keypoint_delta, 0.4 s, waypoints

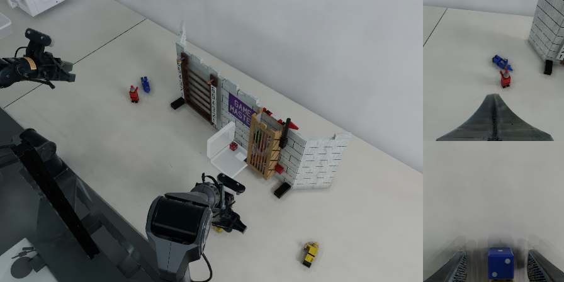R 21 991 482, 15 97 20, 81 -1 -59, 54. L -407 721 816, 39 58 72, 88 0 -48, 0. Camera 1010, -1 79 61, 100 1 0

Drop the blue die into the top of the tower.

R503505501498500503505500497 L500500500500499500500499500
